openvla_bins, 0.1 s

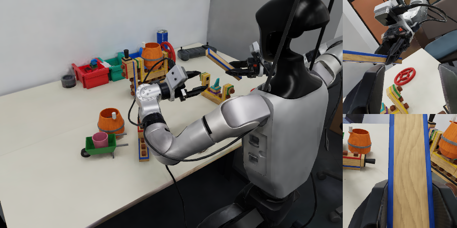R 196 -155 980, -99 3 11, 6 -73 68, 31. L 88 -100 853, 93 -28 25, 35 87 -34, 45. Camera 625, 0 -82 -57

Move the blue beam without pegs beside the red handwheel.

134 123 136 118 149 130 0 128 128 128 128 128 128 139
